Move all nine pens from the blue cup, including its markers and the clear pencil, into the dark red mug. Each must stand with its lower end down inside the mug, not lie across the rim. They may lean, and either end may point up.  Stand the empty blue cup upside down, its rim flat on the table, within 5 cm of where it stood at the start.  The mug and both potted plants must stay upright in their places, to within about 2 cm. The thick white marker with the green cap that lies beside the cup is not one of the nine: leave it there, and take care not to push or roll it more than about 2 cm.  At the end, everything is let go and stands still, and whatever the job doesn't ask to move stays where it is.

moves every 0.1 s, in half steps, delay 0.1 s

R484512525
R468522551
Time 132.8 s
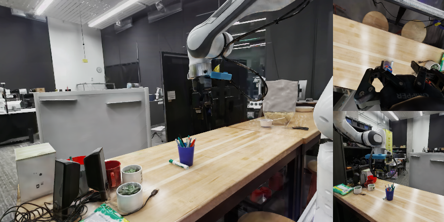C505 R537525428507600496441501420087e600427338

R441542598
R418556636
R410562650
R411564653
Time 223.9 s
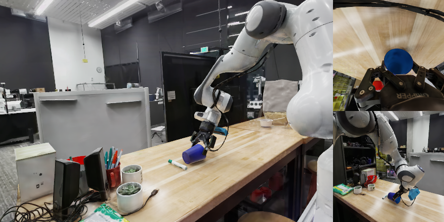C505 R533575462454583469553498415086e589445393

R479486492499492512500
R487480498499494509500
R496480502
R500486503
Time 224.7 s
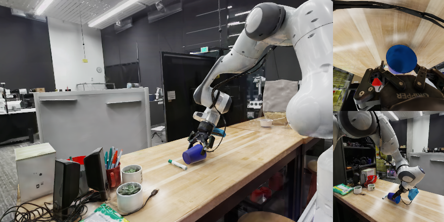C505 R530574462451580466557500418088e589446394

R515466506518502471500
R515464503534502450500
R509464494544502433500
R500472480550502425500
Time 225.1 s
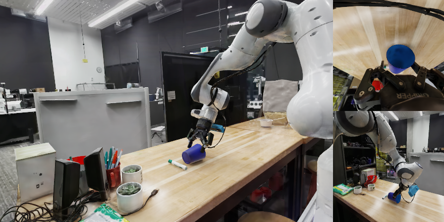C505 R531572464461588473557500418088e587444390

R493476472554504423500
R494484474556504427500
R498490479556504430500
R501496486557504432500
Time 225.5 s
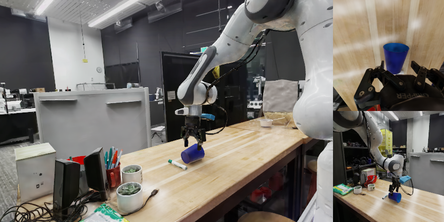C505 R529569461500600495558496419088e579438380

R498500493558504434500
R496502495556504434500
R491504499556504434500
R484508505553502437500
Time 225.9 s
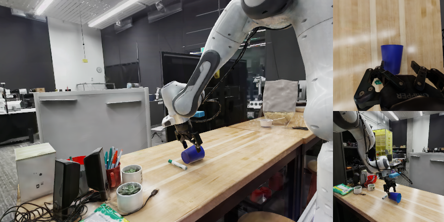C505 R529569457536591521558496418088e572438376

R476510512554502440500
R475512517544500453500
R475514521536500464500
R481514523524500480500
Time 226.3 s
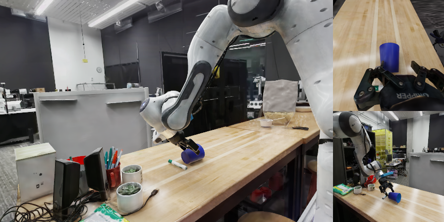C505 R528569455561570539557496418088e561444376

R486512522517500490500
R490508520512500497500
R491502519510500500500
R489498515510498500500
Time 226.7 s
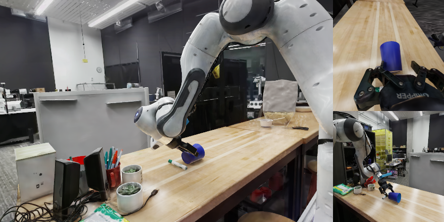C505 R528571456565563541556496417088e556447378

R488496513510498500500
R489498509509498501500
R491502506
R496502502
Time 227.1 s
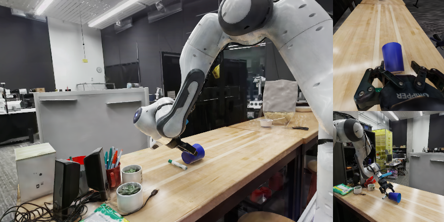C505 R526570458565562544556499417088e555448378

hold
hold
hold
hold
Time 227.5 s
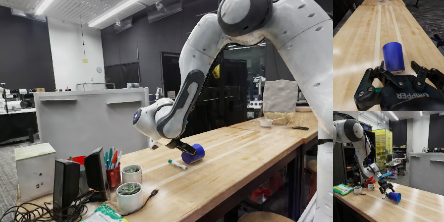C505 R526570458565561545556500417088e555448378

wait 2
R505512514499492502500
R510522527499482502500
R520530530497484500500
R531534522496490499500
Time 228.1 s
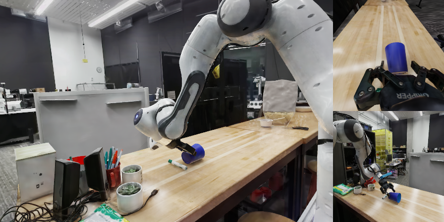C505 R526571461563561548560501420088e555448378

R527526510496494499500
R518516503
R509508494497498500460
R506504492497498500460
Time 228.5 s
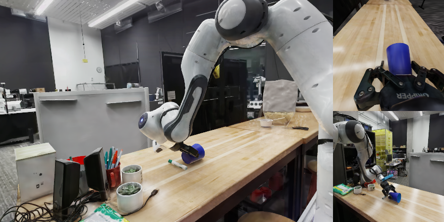C505 R529574464562561549562501421086e555449380

R506502492497498500460
R506502492497498500460
R506502492497498500460
R506502492497498500460
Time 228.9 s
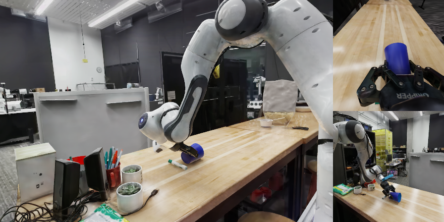C505 R529575464562561549562501421072e555449380

R506502492497498500460
R506502492
R505502494
R504502495
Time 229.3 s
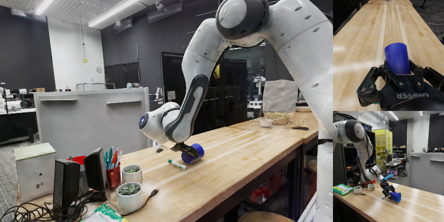C505 R529575463562561550563500422072e555449380

hold
R498484496487502518490
R494468495476502532490
R487460491463502554490
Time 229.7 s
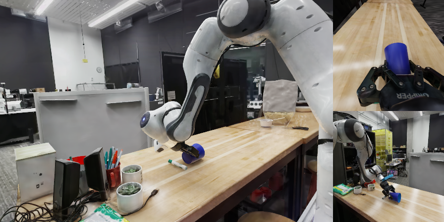C505 R530574463560564548563500422072e558447379

R485456487453502567490
R484456481450502575490
R484458478450502575490
R484466478450502575490
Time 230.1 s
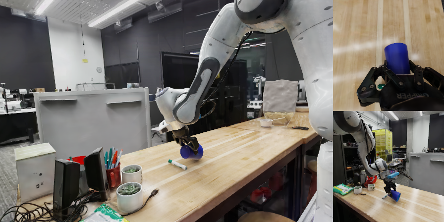C505 R527571462533590528561502420071e570440377

R481472479450500572490
R477480481450500572490
R473486483449498574490
R470494483449498574490
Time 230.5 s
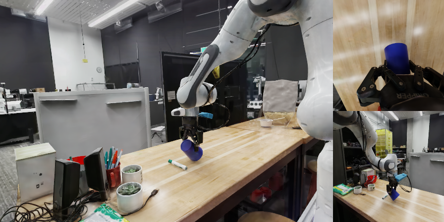C505 R526568459495600501557503418071e579436375

R467498484444498573490
R460500491444496573490
R451502499445496571490
R450504508458496558490
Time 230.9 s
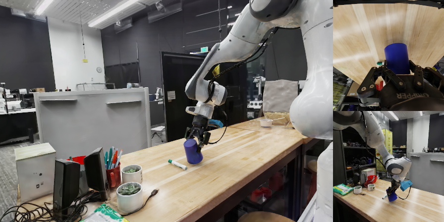C505 R527568454462589476555501416071e585438381

R451508513469496546490
R452512512480494530490
R455512511487494521490
R459504509492494514490
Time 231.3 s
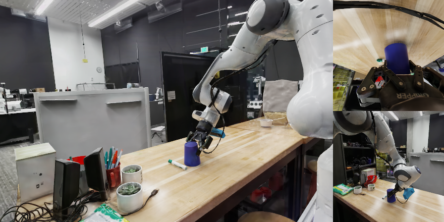C505 R525571454446576464554499416071e588443390

R462502507495494511490
R468500506496494509516
R471500506496496509516
R474500506496496509516
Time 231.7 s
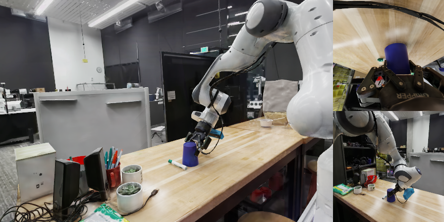C505 R524571454445575463555499416074e588444392

R472500507496496509511
R477496508497496508500
R482494507496498505500
R489494505
